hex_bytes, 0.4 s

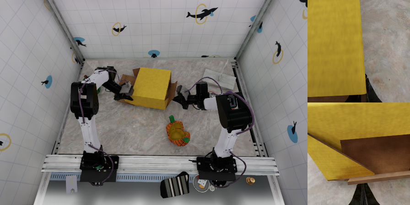R 95 877 528, -86 41 30, 34 3 94, 0. L -163 865 528, 68 71 -18, -26 1 -96, 2. Camera 946, -3 87 50, 100 3 0

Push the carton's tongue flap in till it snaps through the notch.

8837E78878057FD7F7FFF7EF80C80C7D97E37F1FFF
